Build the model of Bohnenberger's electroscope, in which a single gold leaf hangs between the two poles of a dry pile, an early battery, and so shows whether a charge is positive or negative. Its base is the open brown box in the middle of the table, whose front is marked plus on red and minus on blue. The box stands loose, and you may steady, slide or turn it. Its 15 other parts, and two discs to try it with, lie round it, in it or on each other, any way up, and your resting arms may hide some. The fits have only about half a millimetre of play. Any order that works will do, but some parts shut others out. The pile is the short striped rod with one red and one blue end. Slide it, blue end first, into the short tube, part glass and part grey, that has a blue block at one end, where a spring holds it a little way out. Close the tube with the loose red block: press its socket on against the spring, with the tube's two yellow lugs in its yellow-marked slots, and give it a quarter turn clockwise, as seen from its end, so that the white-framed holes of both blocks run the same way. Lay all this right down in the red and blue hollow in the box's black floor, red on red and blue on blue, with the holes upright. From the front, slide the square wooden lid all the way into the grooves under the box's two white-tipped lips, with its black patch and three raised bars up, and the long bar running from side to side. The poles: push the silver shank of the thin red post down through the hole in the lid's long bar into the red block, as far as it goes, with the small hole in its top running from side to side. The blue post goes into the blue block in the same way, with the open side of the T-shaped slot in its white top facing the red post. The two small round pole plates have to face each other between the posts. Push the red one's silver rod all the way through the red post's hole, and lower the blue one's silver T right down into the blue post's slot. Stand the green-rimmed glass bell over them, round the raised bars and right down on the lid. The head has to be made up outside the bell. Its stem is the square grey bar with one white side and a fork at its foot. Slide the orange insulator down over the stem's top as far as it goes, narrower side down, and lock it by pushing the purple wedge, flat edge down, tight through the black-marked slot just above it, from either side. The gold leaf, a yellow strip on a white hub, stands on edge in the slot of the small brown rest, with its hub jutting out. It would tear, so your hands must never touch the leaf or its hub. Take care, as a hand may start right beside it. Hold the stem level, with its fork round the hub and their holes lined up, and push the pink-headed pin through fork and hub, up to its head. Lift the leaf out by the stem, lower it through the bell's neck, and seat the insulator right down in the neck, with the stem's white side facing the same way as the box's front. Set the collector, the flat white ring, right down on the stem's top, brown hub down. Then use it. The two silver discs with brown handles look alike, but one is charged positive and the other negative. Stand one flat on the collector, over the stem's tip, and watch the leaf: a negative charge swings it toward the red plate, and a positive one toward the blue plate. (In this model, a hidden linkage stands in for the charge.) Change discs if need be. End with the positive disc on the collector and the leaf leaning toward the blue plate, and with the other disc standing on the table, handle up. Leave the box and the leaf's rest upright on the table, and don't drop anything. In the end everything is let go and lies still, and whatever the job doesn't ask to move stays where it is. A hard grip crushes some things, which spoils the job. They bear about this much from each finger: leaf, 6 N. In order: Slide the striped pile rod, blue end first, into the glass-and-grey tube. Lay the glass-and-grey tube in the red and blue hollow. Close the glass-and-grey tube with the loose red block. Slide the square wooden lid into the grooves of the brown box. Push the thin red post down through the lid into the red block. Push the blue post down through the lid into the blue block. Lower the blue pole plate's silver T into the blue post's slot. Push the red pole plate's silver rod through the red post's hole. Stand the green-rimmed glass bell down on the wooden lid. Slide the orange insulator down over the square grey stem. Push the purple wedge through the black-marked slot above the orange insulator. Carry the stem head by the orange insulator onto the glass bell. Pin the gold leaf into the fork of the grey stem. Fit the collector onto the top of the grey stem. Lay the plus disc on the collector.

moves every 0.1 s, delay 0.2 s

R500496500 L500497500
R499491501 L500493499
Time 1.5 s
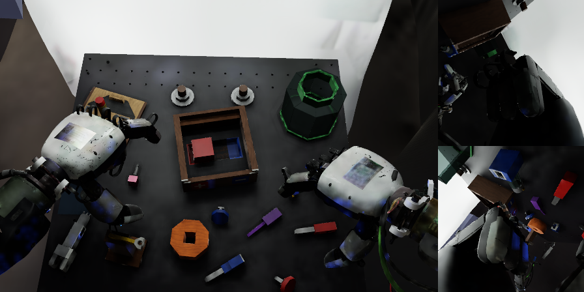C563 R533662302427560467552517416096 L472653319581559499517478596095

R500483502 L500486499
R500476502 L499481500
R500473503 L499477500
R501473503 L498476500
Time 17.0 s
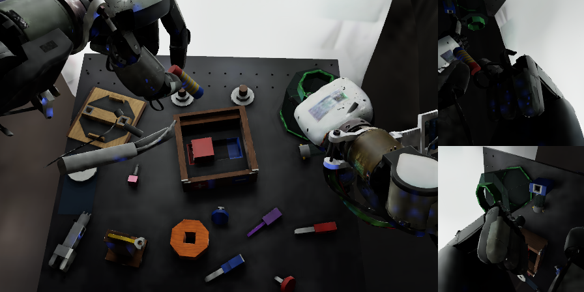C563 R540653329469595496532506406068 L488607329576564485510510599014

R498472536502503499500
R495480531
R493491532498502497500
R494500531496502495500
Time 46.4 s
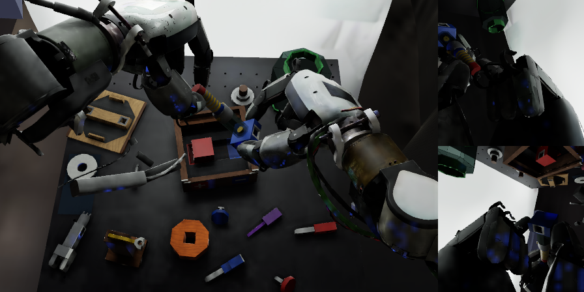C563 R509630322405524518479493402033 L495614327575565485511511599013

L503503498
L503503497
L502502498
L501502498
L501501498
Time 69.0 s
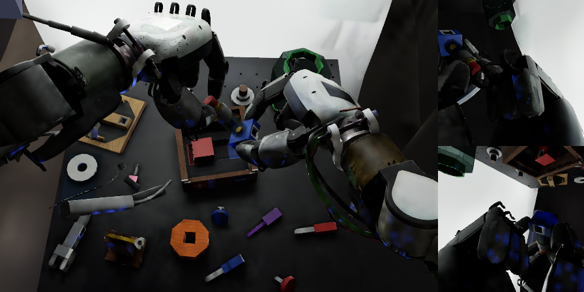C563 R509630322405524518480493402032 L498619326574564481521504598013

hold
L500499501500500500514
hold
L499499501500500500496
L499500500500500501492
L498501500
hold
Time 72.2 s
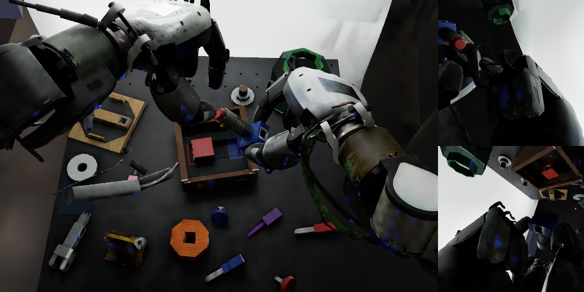C563 R511630322411542515482499402032 L498613327574564481522504598026

R494492497501495489490 L470518504497490504510
R495493498501495491490 L470522503497491504507
R495495498500496493490 L473528504497491506506
R497495499500497495490 L475532505498490507505
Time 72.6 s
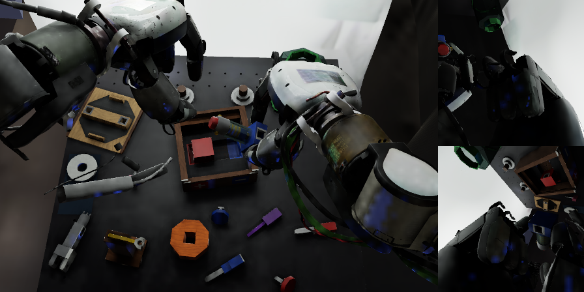C563 R511628320419558509490502400032 L490615329574566487512506599038

R497496499500497496490 L478533504497491508500
R498497500501498498490 L484536503497493508500
R498498501 L489538505498493508500
R499499500 L493539505498495509500
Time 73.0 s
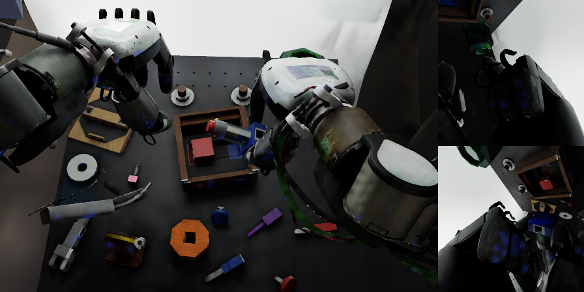C563 R510627319423563506494502400032 L481626331570571495498509600039

R499499500 L502539504499497508500
L510539505500498507500
L514539504499499507500
R498499500 L521537503500501505500
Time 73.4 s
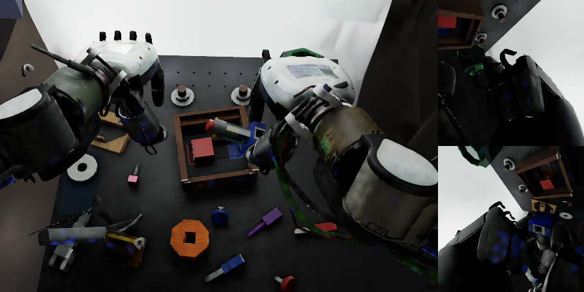C563 R510627319423564506494502400032 L479640334563578500489509599039

L525532504501502504500
L525528502500502503500
L520521501500502502500
L516517500
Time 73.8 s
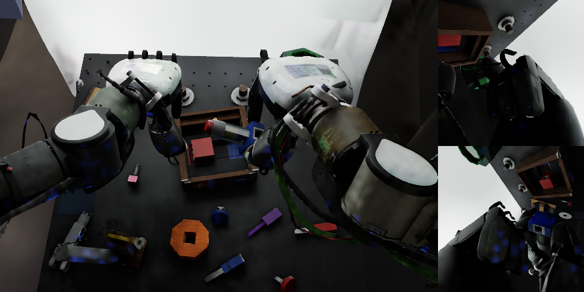C563 R510627319423564506495502400032 L485652336559581502488507599039

L513515500
L510514500
L509512500
L507510500501501501500
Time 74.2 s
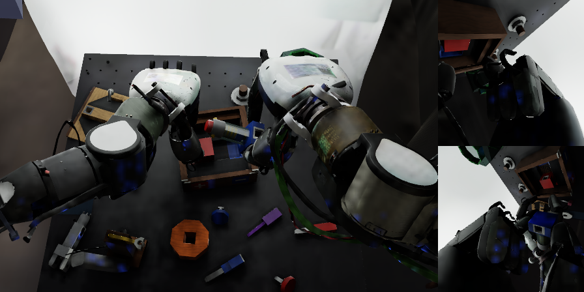C563 R510627319423564506494502400032 L490657337558582501489507599039

L506508500
L504506499
L503506499
L501508500
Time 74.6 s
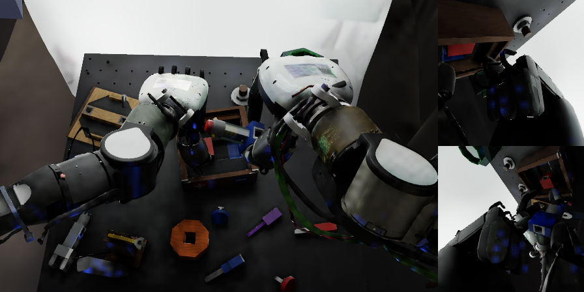C563 R510627319423564506494502400032 L493660337557582501490506599039

L501509500
L501506499
L501503499
hold
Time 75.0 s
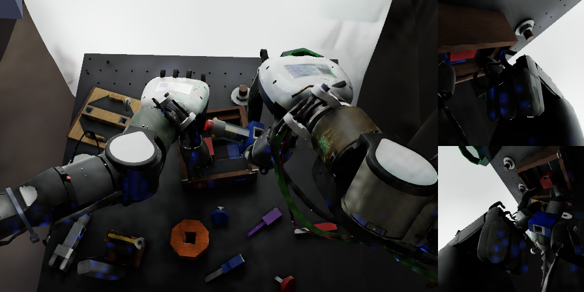C563 R510627319423564506494502400032 L493663337557582502489506599039

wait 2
L501504499
L501507499
L500507499499499500500
L500507500
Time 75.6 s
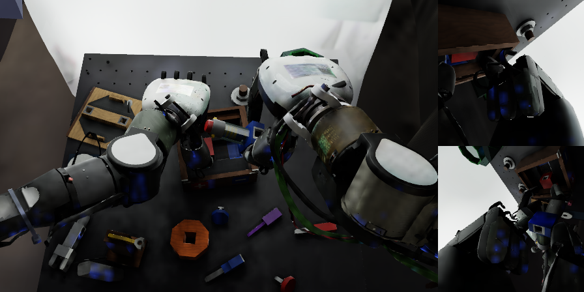C563 R510627319423564506495502400032 L493663337557582502489505599039

L501507500499499501500
L501506500
L502505499
L501506500
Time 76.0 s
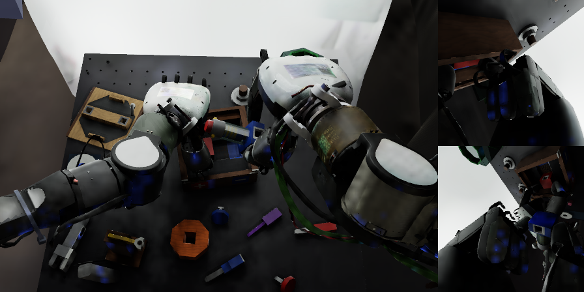C563 R510627319423564506495502400032 L493666337557582502488506599039

L499507500
L499507500
L500504500
L501503499
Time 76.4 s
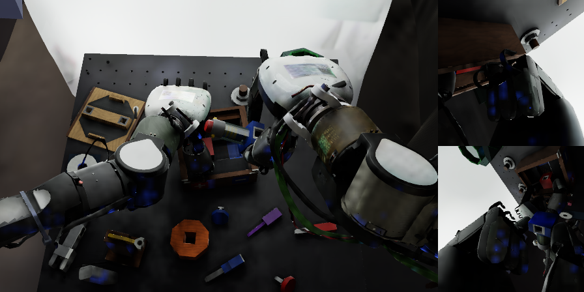C563 R510627319423564506495502400032 L493668337556583502488506599039

L500500500
hold
L500500499
L500499499
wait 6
L500500500500500500496
hold
L500500500500500500495
hold
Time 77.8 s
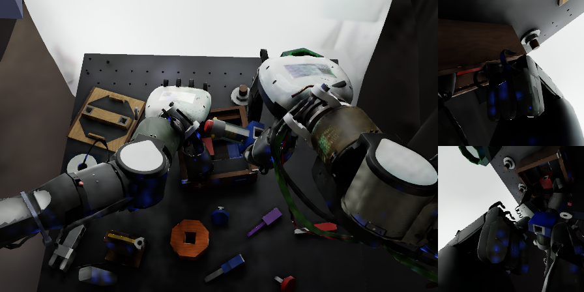C563 R510627319423564506495502400032 L493668337556583502488506599039

hold
hold
hold
hold
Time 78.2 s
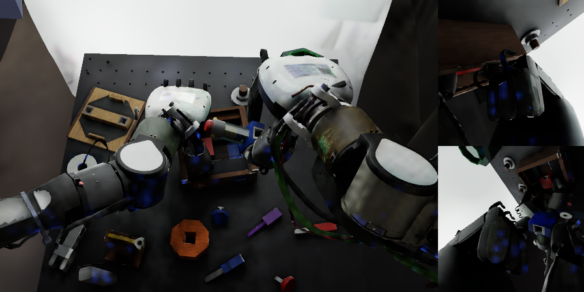C563 R510627319423564506495502400032 L493668337556583502488506599037

L500500500500500500465
L500500500500500500465
L500500500500500500472
L500500500500500500472
L500501500500500500472
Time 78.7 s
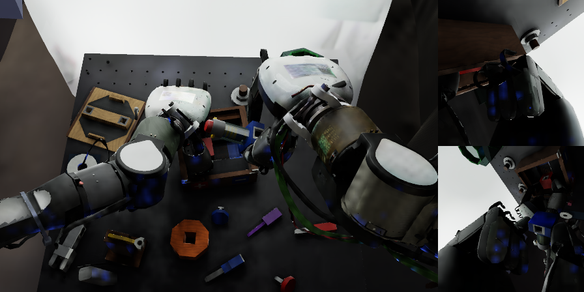C563 R510627319423564506495502400032 L493668337556583502488506599032

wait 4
L500493500
L500485500
L500480500
L501477500
L501485500
L500492501
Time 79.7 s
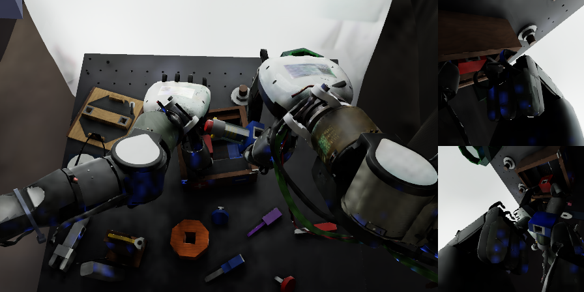C563 R510627319423564506495502400032 L493664336556583501488507599032

L499498501
hold
hold
hold
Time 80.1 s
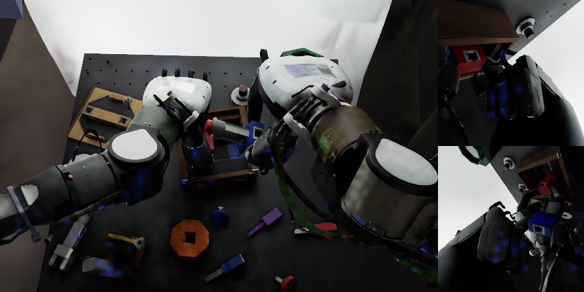C563 R510627319423564506495502400032 L493661336556583501488507599032

hold
L499495501
L499492500
L499485502500498499490
L500480504
L499479510499493495490
L498481515498488492490
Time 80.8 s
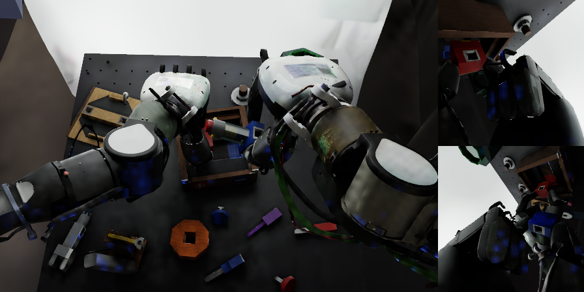C563 R510627319423564506495502400032 L493658336556583501487507599032

L495484515497485491490
L493485516496484490490
L495485513495484489490
L495484512495484488490
